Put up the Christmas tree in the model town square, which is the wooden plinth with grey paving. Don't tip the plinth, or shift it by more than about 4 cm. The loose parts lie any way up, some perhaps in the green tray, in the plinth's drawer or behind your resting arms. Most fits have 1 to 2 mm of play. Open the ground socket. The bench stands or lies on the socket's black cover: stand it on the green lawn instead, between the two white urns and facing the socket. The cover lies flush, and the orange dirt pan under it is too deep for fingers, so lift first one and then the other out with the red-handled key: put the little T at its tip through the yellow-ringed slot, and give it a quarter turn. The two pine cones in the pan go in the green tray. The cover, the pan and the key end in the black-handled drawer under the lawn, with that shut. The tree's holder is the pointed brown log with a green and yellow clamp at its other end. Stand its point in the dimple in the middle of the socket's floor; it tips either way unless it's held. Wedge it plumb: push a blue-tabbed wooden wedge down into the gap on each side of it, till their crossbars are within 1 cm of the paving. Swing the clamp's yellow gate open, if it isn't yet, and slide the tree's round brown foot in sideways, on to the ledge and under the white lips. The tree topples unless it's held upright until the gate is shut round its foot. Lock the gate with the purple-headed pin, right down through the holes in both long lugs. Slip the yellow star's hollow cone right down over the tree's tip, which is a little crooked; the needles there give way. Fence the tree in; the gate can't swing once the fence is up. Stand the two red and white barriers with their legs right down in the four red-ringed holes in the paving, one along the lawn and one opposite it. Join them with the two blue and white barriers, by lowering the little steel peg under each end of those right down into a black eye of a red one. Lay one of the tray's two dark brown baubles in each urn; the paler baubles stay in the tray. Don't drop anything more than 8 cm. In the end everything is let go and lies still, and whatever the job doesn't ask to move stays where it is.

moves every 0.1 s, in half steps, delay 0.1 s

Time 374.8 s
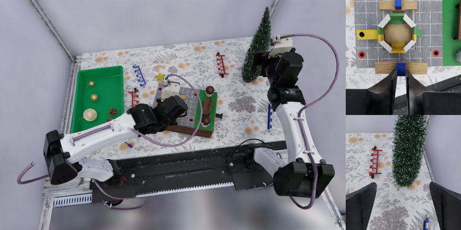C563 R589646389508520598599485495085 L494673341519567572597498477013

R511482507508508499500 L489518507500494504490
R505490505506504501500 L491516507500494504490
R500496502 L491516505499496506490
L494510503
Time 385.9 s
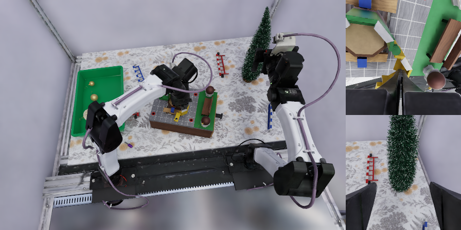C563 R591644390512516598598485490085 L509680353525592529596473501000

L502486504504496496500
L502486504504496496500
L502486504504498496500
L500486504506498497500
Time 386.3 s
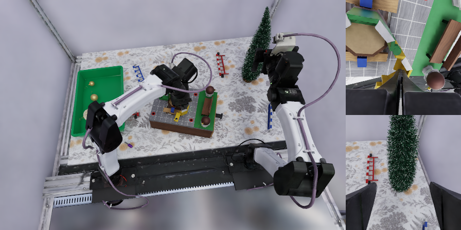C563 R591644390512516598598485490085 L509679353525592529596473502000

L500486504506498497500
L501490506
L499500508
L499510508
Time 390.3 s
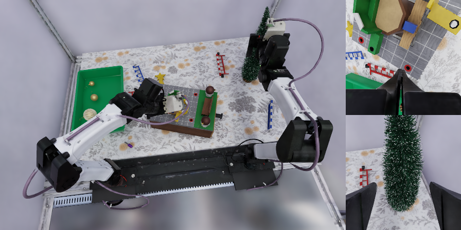C563 R592647410522516596597485481085 L479679349542579544506546411000

L492486503564580522500
L494488499564578524500
L496490498560572521500
L500490496556566521500
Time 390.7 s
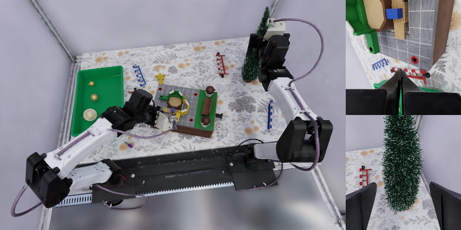C563 R592647410522517596597485480085 L474682347547574548469565430000

L505490495545554515500
L509488495535542510500
L508488497522528503500
L507490495512518499500
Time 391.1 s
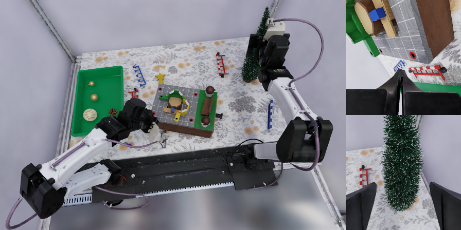C563 R592647410522517596597485480085 L472684346549571550449570450000

L508490497504510496500
L510488497503508494500
L510488497501506492500
L511490495501506492500
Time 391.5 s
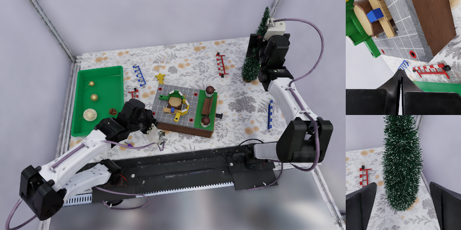C563 R592647409522517596597485480085 L472684346549571550446570453000

L511490495501506492500
L511490495501504492500
L508490497501504492500
L506490499501502492500
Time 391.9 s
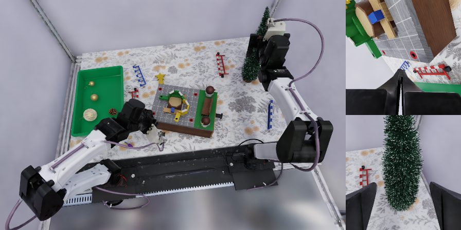C563 R592647409522517596597485480085 L472683346551570550447571454000

L504494498
hold
hold
hold
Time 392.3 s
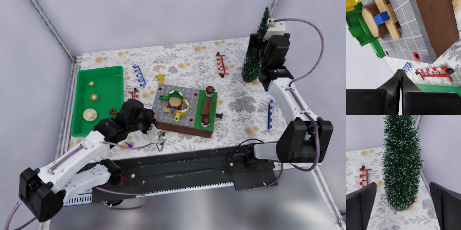C563 R592647409522517596597485480085 L473683346553569549448572455000

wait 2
R506496521504500498500
R511490540508500499500
R516494556508500499500
R518502569
R518512569
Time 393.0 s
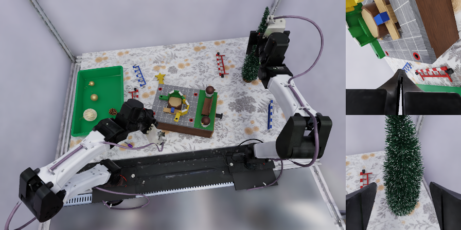C563 R592646415522515597597485481085 L473683346553569549448572455000

R522512567
R528512556500502498500
R527512547498504500500
R523510531
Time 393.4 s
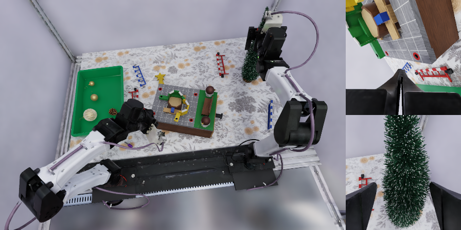C563 R594648423522516596597486480085 L473683346553569549448572454000

R518508520
R517512510
R517514510
R517514508
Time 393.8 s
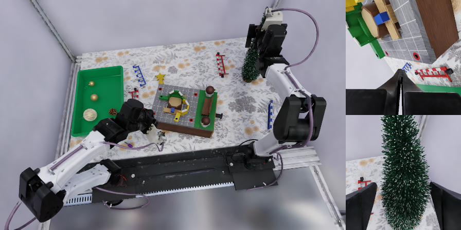C563 R594648424522515596597486480085 L473683346553569549448572454000

R517514508
R513512508
R507508507
R500500504
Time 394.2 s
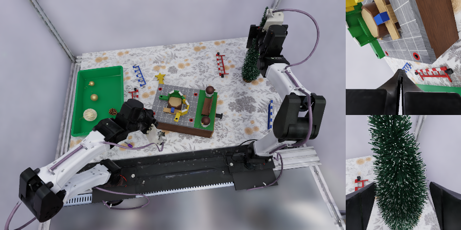C563 R596650425523517596597485479085 L473683346553569549448572454000

R500494502
R500490502
R500492500
R500494500
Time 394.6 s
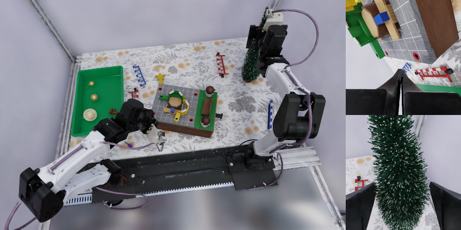C563 R596650425523517596597486479085 L473683346553569549448572454000

hold
hold
hold
R500500498500500498460
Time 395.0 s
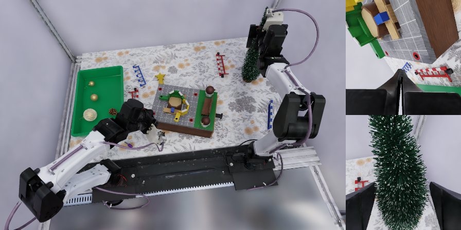C563 R596649425523516596597485479085 L473683346553569549448572454000

R500500498500500500460
R500500498500500500460
R500502498500500500460
R500502498500500500460
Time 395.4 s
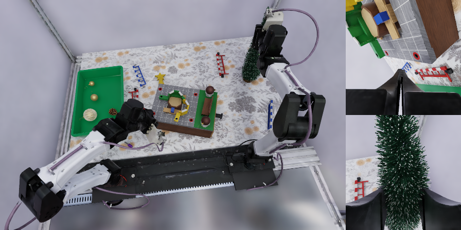C563 R596649425523516596597485480036 L473683346553569550448572454000

R500502498500500500465
R500502498500500500467
R500502498500500500467
R500502498500500500467
R500490498498500500490
R500476496496500502490
R500462496
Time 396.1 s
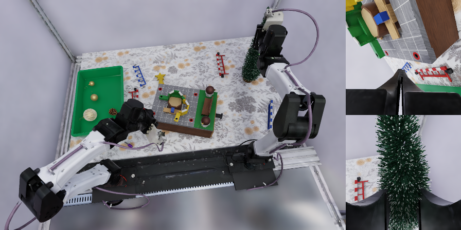C563 R596649425523517596597485480033 L473683346553569550448572454000

R502446496
R502430500504500500490
R500422500508500501490
R500438500506500501490
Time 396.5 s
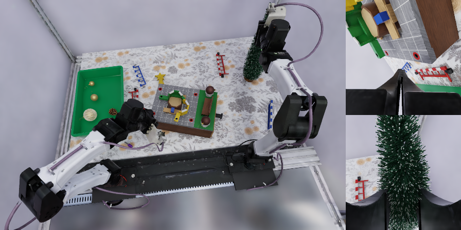C563 R596643425523518596597485480033 L473683346553569550448572454000

R498456498
R498472498
R498480498
R498478498
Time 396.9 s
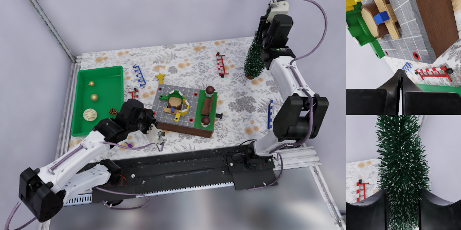C563 R596641425523518596597485480033 L473683346553569550448572454000

R498474500
R500474500506500501490
R500476500506500501490
R500486500
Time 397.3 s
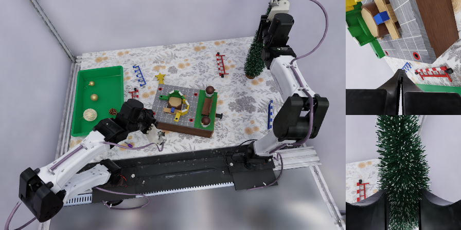C563 R596639426523517596597485480033 L473683346553569550448572454000

R500492500
R498494500
R498494498
R500496498
R500496500
R498496500
R498496498
R500496498
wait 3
R500486498
R500478496496500500490
R485458490496492500490
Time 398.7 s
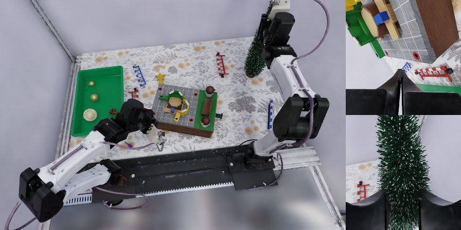C563 R596637425523516596597485479033 L473683346553569550448572454000

R468446482494486499490
R438448460494470499490
R413454439490456499490
R394460425490446497490
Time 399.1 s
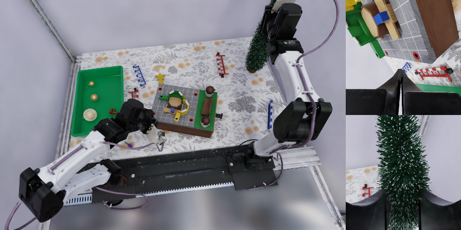C563 R592626421515515598598486487033 L473683346553569550448572454000

R378458423489440495490
R376462425491438495490
R378470427489438495490
R380478425487440494490
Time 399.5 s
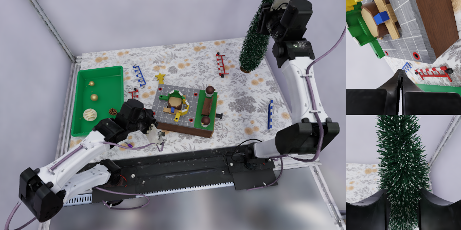C563 R577614409489512599598486513033 L473683346553569550448572454000

R382480426485440492490
R380478423487438492490
R382478422487438492490
R385482420487438492490
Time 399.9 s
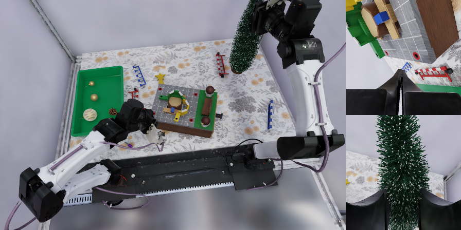C563 R561604398463513592591485539033 L473683346553569550448572454000

R383484418487438490490
R381494419487438490490
R378508423487438490490
R377530429485436490490
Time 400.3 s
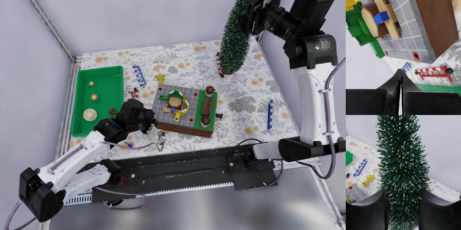C563 R545592383438510578576482562033 L473683346553569550448572454000

R377544435483436488490
R377552433481434488490
R375552429484432486490
R376548425486434486490
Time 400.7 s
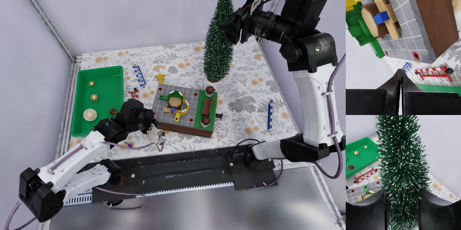C563 R528593370418513555553483583033 L473683346553569550448572454000

R376546423487434488490
R378542421489436489490
R380542423491436489490
R380540423493436489490
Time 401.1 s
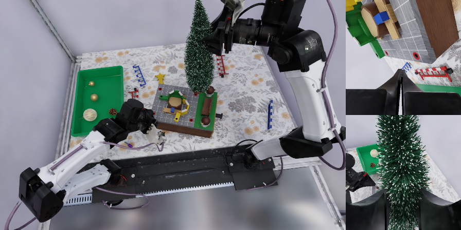C563 R511593356405515527524483595033 L473683346553569550448572454000

R380538421493436489490
R389538436497442492490
R397536450500450496490
R431552486499468494490
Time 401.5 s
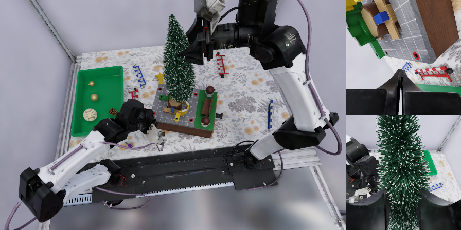C563 R496594344401515499497482598033 L473683346553569550448572454000

R456560513501482494490
R473562523497492492490
R480564520493494489490
R486546512495496491490
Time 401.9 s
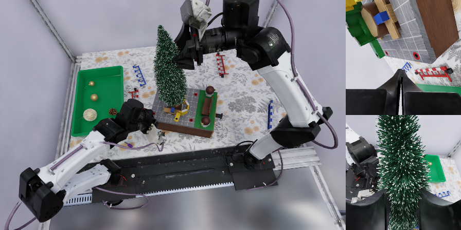C563 R491599344402516493490483598033 L473683346553569550448572454000

R489532509497496494490
R491530509497496494490
R491530509497496494490
R491530509497496494490
R491530509497496494490
R491530509497496494490
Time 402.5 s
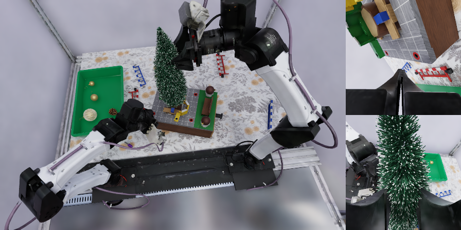C563 R491599344402517492490483598033 L473683346553569550448572454000

R491528509496498496490
R491524507496498496490
R491516507
R496502504
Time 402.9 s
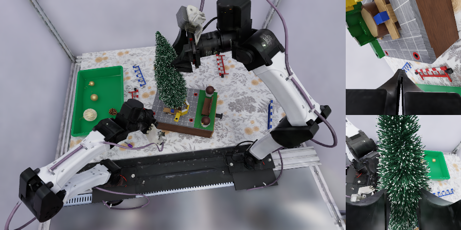C563 R491603345402519491488484598033 L473683346553569550448572454000

R498498502
R498496500
R500494500
R500494500
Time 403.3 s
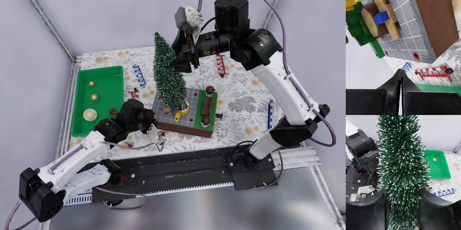C563 R490603345402519491488485598033 L473683346553569550448572454000

R500494500
R500494500
R500494498
R500494498
R500494498
R506488501499498510490
R510484503498496520490
R514500504496498520490
R517514496492498515490
R512512483497498510490
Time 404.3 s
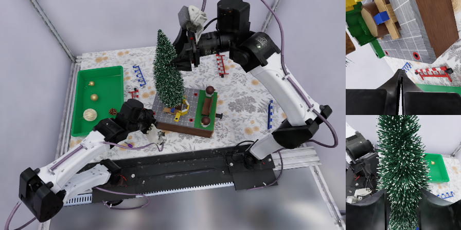C563 R491605348401513491489486598033 L473683346553569550448572454000

R506512481499498506490
R506512483498500502490
R506516485494500499490
R506514487492500497490
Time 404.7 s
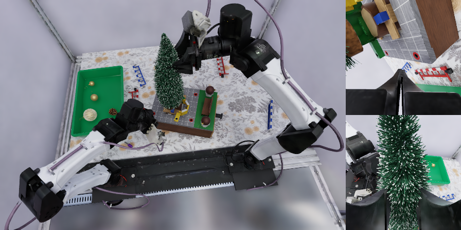C563 R491606347401511490488484598033 L473683346553569550448572454000

R508510487492500497490
R508508487494500497490
R508508487494500497490
R506508485494500497490
R506508485494500497490
R508508487494500497490
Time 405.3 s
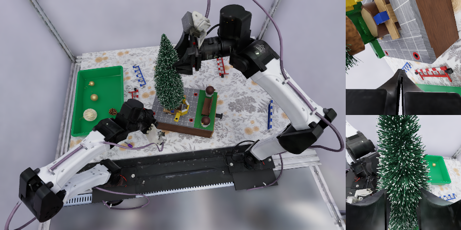C563 R492607347401511490488485598033 L473683346553569550448572454000

R507508493
R502508496
R500508500
R498510502
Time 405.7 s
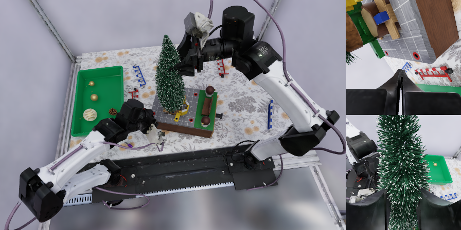C563 R493607346401511490488486598033 L473683346553569550448572454000

R498508502
R498506502
R498504502
R498504502
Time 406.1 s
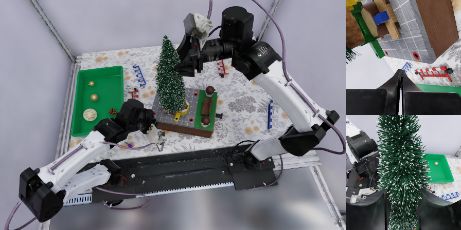C563 R493607345401511490488487598033 L473683346553569550448572454000

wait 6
R501504512504500500490
R505506523506498501490
R504508535508498501490
R503510543512498503490
R503516545510498503490
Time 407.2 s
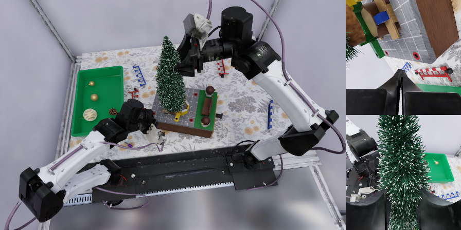C563 R493609348401512490488487598033 L473683346553569550448572454000

R503518539510498503490
R505512525506498503490
R504508517504498502490
R503502512
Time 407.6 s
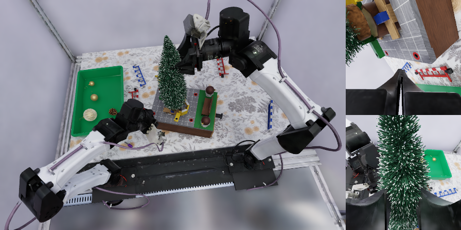C563 R493612351401513491489488599033 L473683346553569550448572454000

R501498510506498503490
R503494510505498505490
R503492510505498505490
R503492510505498505490
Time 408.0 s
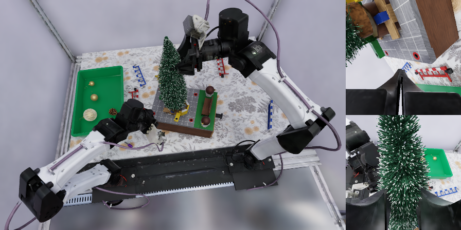C563 R493613352401513491489488599033 L473683346553569550448572454000

R503492508505498505490
R501494508506498503490
R500496504
hold
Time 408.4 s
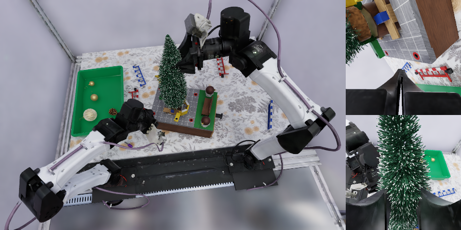C563 R494612352401512490489486598033 L473683346553569550448572454000

hold
R500496500
R502494500
R502494500
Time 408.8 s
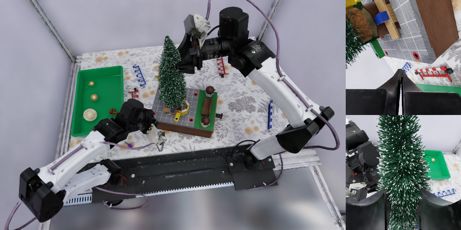C563 R493613353401512490488486598033 L473683346553569550448572454000

R502494500
R500494498
R500494498
R500496498
hold
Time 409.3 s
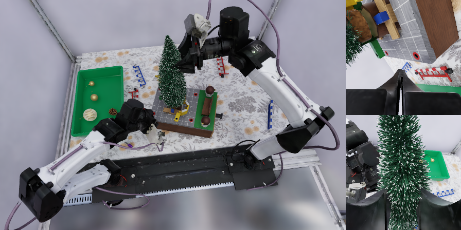C563 R494612353401512490488485598033 L473683346553569550448572454000

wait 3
R501500506500498500490
R503500512502498502490
R504504521500498500490
R507510527498500500490
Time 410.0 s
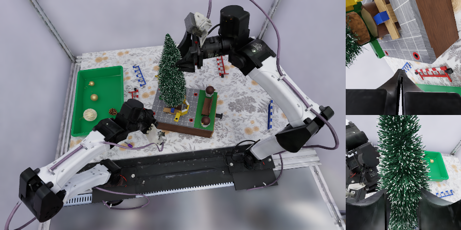C563 R494612354401512490488485598033 L473683346553569550448572454000

R504508521
R503506510
hold
hold
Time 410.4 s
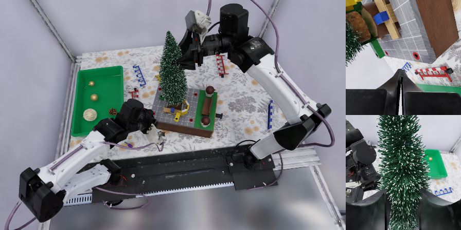C563 R494613357401512491489486598033 L473683346553569550448572454000

hold
hold
hold
hold
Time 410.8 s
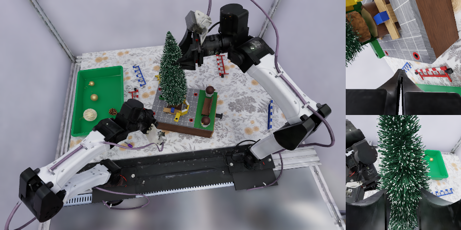C563 R494613356401512490488486598033 L473683346553569550448572454000

hold
R500500504504502500490
R497502506506502503490
R499506506
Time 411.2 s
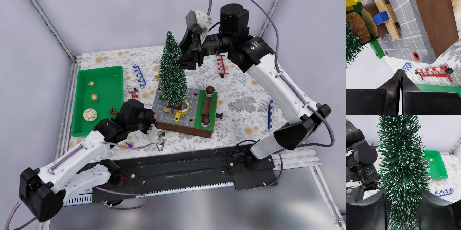C563 R494612357401511490488485598033 L473683346553569550448572454000

R501512506500500500490
R503512510
R504508517498504498490
R502508514
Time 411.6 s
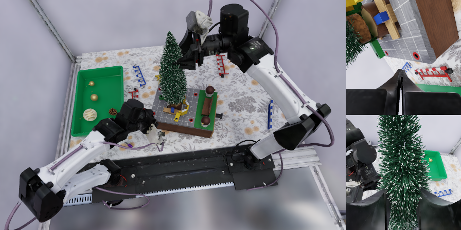C563 R495613357401511489488485598033 L473683346553569550448572454000

R501508512
R499508510
R499508510
R499506508
R499506508
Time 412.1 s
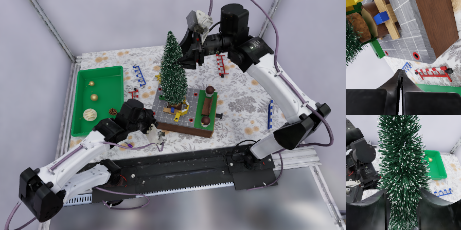C563 R495614358401511490488485598033 L473683346553569550448572454000

R499504506
hold
hold
hold
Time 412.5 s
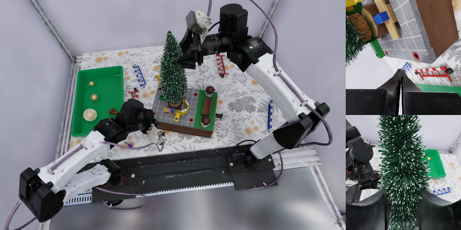C563 R495614359401512491489485598033 L473683346553569550448572454000

L514486498500498498500
L529472493502496496500
L553444492507492495500
L573414493511488489500
L603400500518482480500
L619402502521476474500
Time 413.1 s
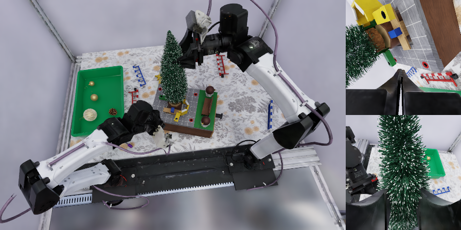C563 R495614359401512492490485598033 L485675342555566550449575458000

L627436501522474468500
L631454503525470461500
L608474507523472460500
L592484507521476462500
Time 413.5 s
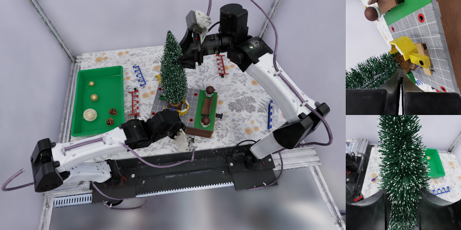C563 R495614359401512492490485598033 L505674338558559557455581462000

L563500515516480468500
L542520519513484475500
L521540523508488485500
L512548520505492491500
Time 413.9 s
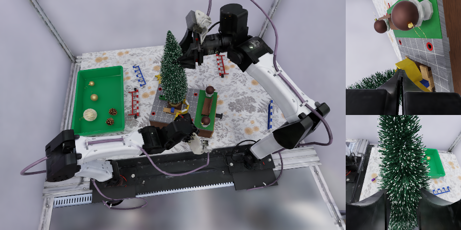C563 R495614359401512492490485598033 L513680339559552562462585464000

L491524525503496490500
L474502531505498489500
L450492530503500492500
L433490522502500496500
